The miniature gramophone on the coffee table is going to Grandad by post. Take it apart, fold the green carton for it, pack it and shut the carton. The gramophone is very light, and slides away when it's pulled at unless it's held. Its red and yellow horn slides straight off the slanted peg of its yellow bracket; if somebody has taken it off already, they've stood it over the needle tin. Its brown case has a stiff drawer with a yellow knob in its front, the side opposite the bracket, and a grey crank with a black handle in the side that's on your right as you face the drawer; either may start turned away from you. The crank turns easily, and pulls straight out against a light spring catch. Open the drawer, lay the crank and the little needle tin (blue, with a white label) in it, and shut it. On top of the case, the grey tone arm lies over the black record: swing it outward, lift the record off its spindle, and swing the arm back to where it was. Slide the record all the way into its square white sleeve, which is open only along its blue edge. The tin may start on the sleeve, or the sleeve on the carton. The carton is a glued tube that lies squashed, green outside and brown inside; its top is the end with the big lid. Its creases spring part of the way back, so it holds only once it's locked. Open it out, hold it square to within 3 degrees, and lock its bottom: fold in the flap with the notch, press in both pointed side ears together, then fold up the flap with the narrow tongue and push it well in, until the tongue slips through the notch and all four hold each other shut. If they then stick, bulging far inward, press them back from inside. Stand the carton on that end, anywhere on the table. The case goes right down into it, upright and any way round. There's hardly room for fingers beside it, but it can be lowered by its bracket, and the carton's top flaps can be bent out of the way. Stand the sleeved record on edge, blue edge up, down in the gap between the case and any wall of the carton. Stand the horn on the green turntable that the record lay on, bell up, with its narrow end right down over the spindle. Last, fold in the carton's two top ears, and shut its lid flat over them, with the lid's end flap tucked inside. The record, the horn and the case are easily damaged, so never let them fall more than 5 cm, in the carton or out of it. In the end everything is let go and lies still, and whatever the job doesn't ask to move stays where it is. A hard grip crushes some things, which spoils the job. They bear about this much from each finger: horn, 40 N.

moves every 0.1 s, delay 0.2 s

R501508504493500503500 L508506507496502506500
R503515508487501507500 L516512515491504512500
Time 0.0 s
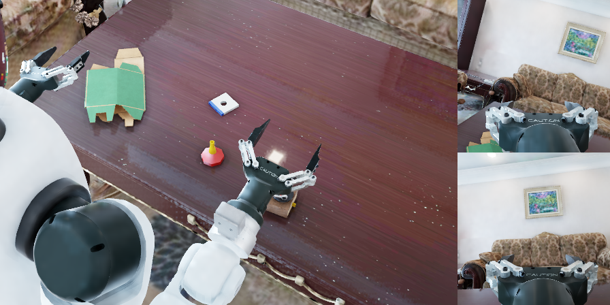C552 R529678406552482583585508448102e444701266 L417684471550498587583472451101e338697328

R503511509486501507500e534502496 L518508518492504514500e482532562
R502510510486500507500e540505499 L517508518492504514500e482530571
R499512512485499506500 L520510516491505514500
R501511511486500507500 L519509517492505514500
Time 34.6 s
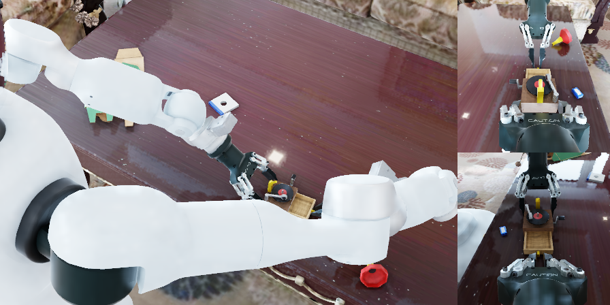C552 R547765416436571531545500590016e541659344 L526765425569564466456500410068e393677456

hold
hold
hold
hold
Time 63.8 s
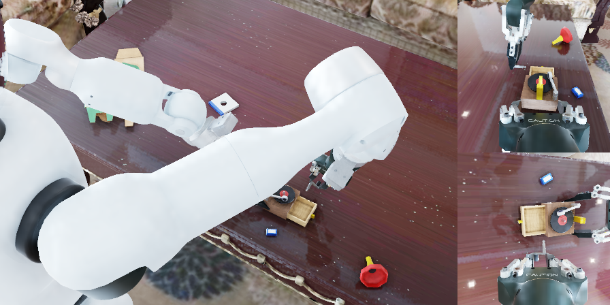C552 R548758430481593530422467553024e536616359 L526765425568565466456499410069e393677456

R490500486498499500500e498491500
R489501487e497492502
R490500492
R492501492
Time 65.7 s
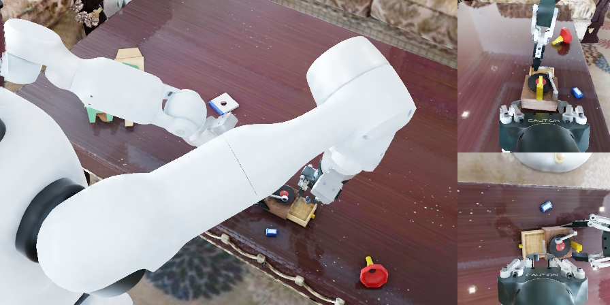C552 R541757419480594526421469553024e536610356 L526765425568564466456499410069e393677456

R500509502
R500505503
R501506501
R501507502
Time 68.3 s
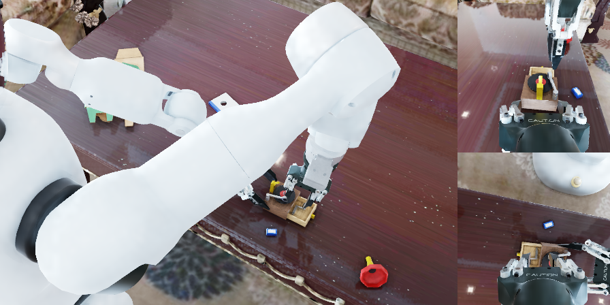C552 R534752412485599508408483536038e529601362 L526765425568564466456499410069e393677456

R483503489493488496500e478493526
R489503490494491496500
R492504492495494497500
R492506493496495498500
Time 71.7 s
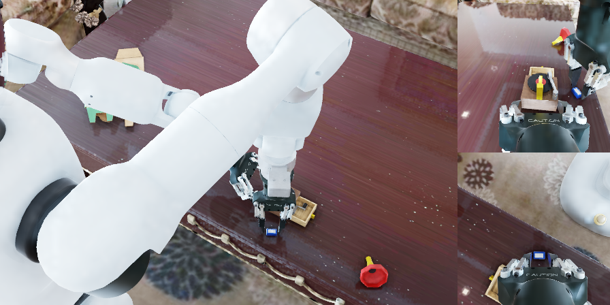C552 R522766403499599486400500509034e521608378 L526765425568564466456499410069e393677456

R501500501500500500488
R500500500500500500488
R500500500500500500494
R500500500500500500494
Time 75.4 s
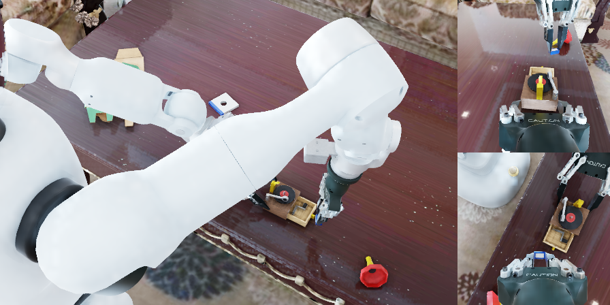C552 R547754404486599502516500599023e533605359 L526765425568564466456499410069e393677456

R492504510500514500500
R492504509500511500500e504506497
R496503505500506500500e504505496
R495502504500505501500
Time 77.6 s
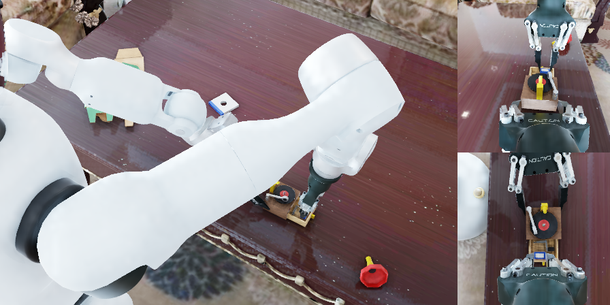C552 R541763413489599507554500584023e534613361 L526765425568564466456499410069e393677456

R501501501501500500507
hold
hold
hold
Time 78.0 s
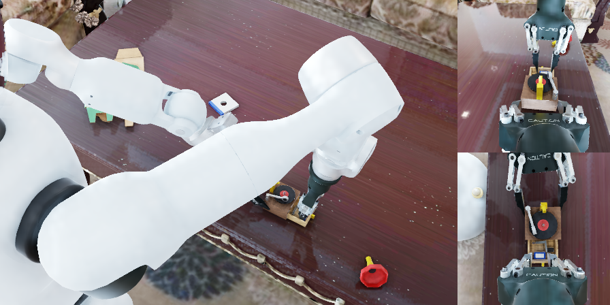C552 R541764413489599508554500584031e535614361 L526765425568564466456499410069e393677456

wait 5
R502485499500500501494
R505471498500500501494
R510469499505500507500
R510476497509500514500
R517490494510501515500
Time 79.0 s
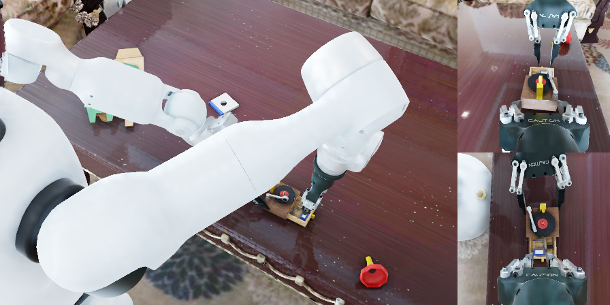C552 R542757413485598509553501585026e535611357 L526765425568564466456499410069e393677456

R516499497510501514500
R514512496509501514500
R513517497508501512500e511543487
R512517497505501508500e508538490
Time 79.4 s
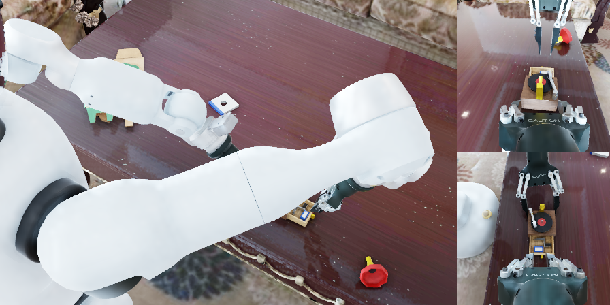C552 R546753411463590523553500585025e541617346 L526765425568564466456499410069e393677456

R506513502503501505500
R501511505502501502500
R498510503501500501500
R498508503
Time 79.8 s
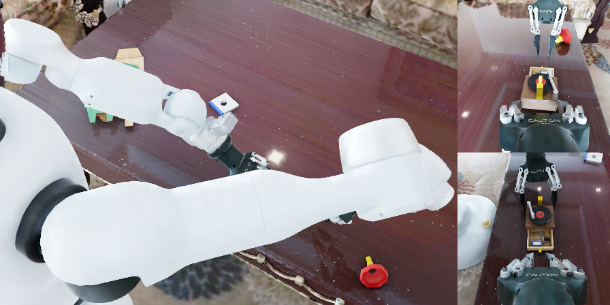C552 R549759410454584529553500585025e544630343 L526765425568564466456499410069e393677456

R498507503501500501500e501512496
R498506503e502513494
R499506502501501502500
R499505502
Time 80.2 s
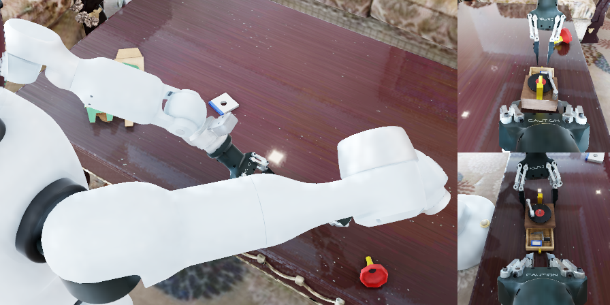C552 R548763411453583530553500585025e544634343 L526765425568564466456499410069e393677456

R499503501
R499500503
R499499503
R499500502
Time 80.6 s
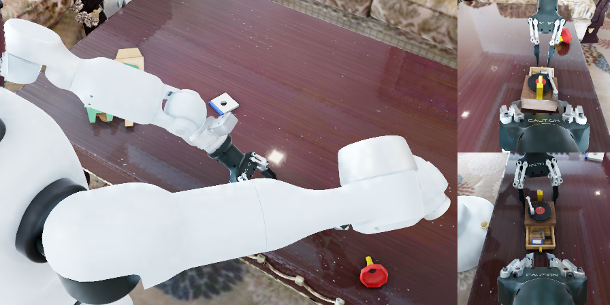C552 R548765411452582530553500584025e544637343 L526765425568564466456499410069e393677456

hold
hold
R499499502
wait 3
R490500506
R483500511
R485499508
R488499506
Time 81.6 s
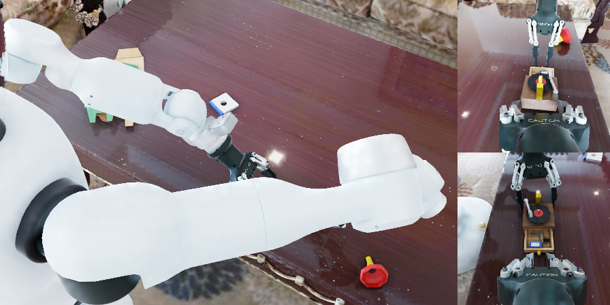C552 R547765412452582531554500584025e544637343 L526765425568564466456499410069e393677456

R488500506e501501496
R487500506e501502496
R488499506
R492500503
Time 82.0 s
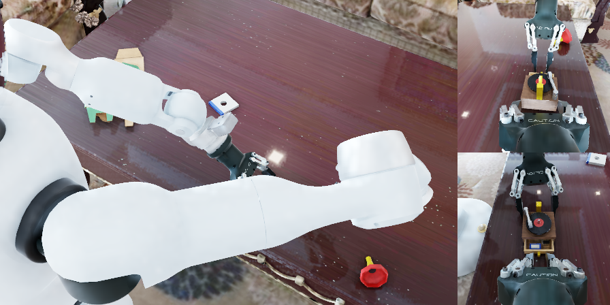C552 R541765416452583530554500584025e544636344 L526765425568564466456499410069e393677456

R493500502
R493499504
R492499505
R492499505
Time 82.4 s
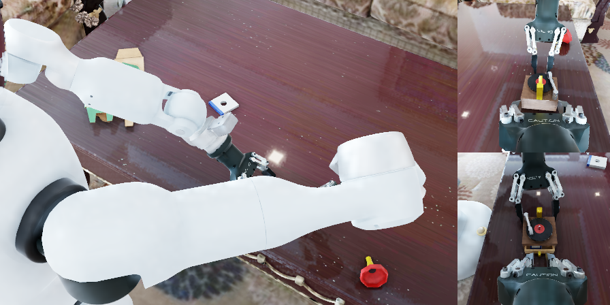C552 R538765417452582531554500584025e544636343 L526765425568564466456499410069e393677456

R495499503
R498499501
hold
hold
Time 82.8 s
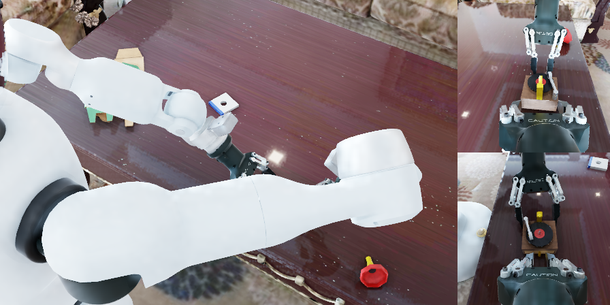C552 R536765419452582530554500584025e544635344 L526765425568564466456499410069e393677456

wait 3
R502485500500499500538 L500500500500500500520
R504470500500499500538 L500500500500500500520
R506472501500500499527 L500500500500500499517
R505472500499501499509 L486487508500500499505
R502466500 L470475517
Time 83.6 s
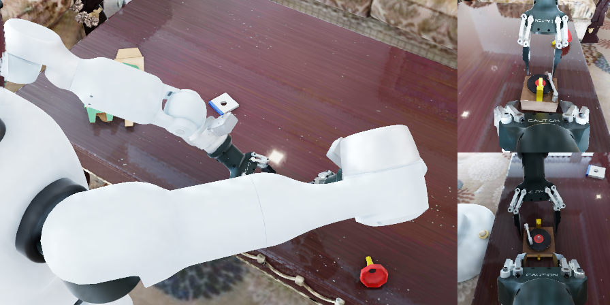C552 R536757420452582530553500585057e544631342 L526765425569564466456500410085e392677457

R502464509499500498500e501483486 L473478528500494502489
R501468512499500497500e500487492 L482488527499489505489
R499480510 L490495514499493503492
R501505507499500499500 L492496520500492503500e487503500
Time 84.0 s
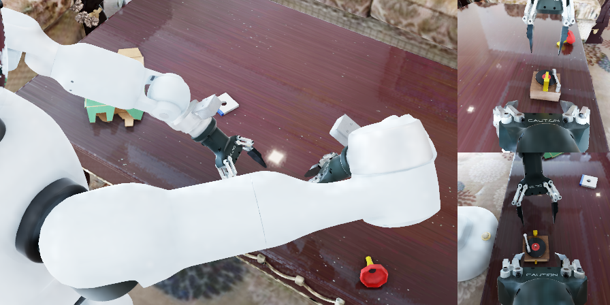C552 R537744422453584529553501585062e544624338 L517758434569566470462498408082e383673460

R501527505 L490499529500488505500e486503499
R502527504499500499500 L492499525500490503500
R505514500 L492499524499490503500
R505504499 L488500528499488505500
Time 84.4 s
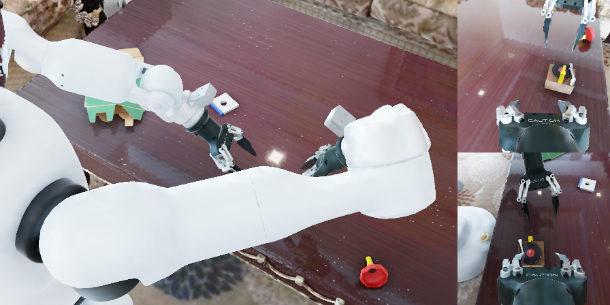C552 R535746426454584528552500585062e544625341 L513758444569570480476496403077e377673461

R504501499 L490499527500490504500
R504502499 L491499526500489504500
R504502499 L490499531499486505500e498490504
R504502499 L492499521499491504500e501486506
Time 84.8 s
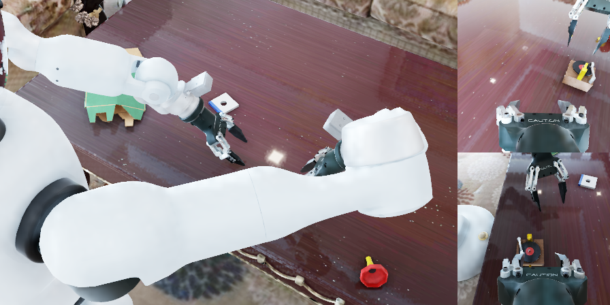C552 R536748426454584528552500585062e544626342 L509758455566574490492495400077e374672461

R503502499 L491500523501492504500
R501501499 L487503529500488506500
L491501525499490504500
L493499525500489503500e504487505
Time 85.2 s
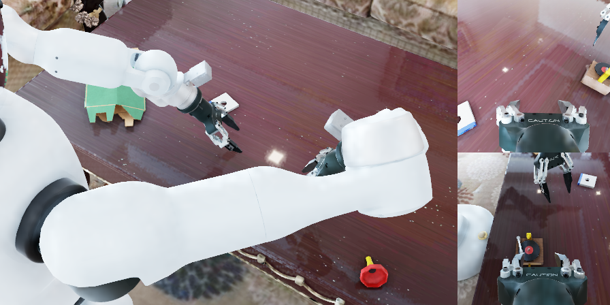C552 R536748426454584528552500585062e544626342 L505757466562579500508494401077e374669462

L488501531500486505500e506484506
L492500523500491504500
L491502522500491504500
L489501529500488505500e508488504
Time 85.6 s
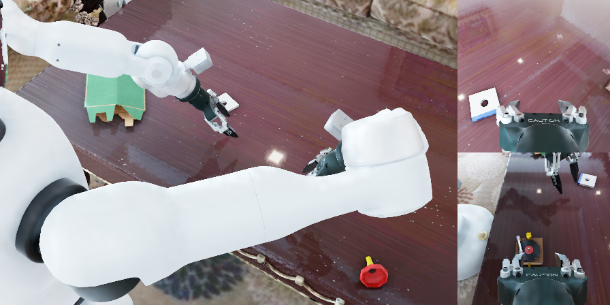C552 R537748426454585528552500585062e544626342 L502757477556582510525494403077e375665464

L492499527500490504500e510483505
L491499528500491505500
L489503527499490505500
L491500527500490504500
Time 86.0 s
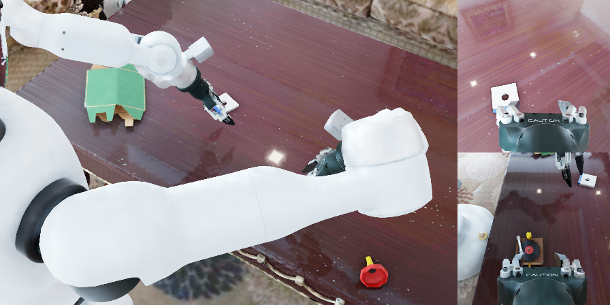C552 R536748426454585528552500585062e544626342 L498757487549586517539496408077e378661465

L495499516501494502500e509484504
L497499512500495501500e510480504
L494501514500495503500
L494502514501495503500
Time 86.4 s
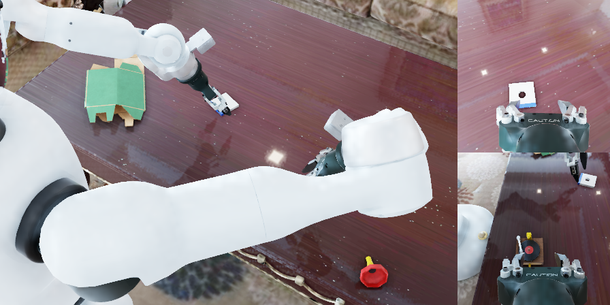C552 R536748426454585528552500585062e544626342 L495757495543588522550497414077e381658465

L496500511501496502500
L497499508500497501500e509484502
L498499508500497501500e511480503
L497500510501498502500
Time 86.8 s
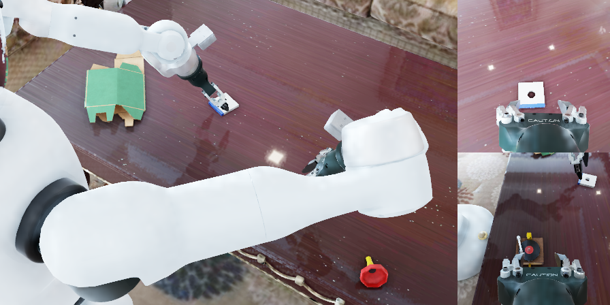C552 R536748426454585528552500585062e544626342 L494758499538589524555499417077e383656466

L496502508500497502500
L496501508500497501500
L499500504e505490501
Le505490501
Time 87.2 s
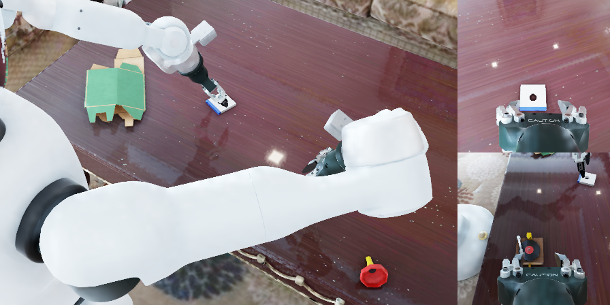C552 R536748426454585528552500585062e544626342 L493758502536590526559500419077e386651466

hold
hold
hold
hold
